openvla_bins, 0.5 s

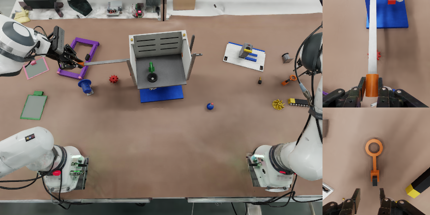R 788 -201 956, -29 46 84, 50 82 -28, 35. L -417 -221 853, 49 24 84, 13 93 -34, 22. Camera 935, -1 -35 -94

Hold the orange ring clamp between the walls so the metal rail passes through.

128 128 128 127 128 128 103 128 128 128 128 128 128 0
